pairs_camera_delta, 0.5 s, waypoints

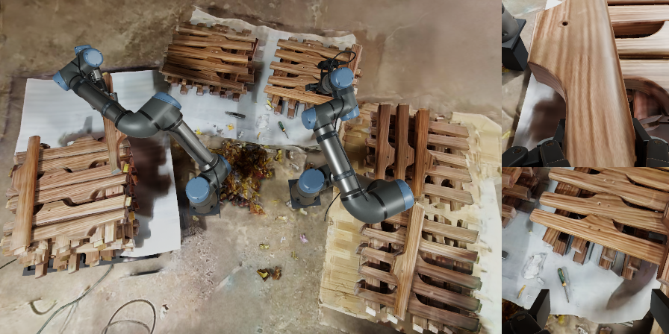R 318 -369 1350, -6 -14 99, 100 -8 5, 88. L -716 -268 1449, 17 89 43, -97 23 -9, 57. Camera 1612, 0 -36 -93

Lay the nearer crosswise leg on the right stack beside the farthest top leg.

R: position x=-15 y=-2 z=+7 rotation rx=-1.2 ry=+1.6 rz=+3.9 | L: position x=+164 y=-98 z=+77 rotation rx=-0.5 ry=-7.0 rz=-18.4 grip=-40
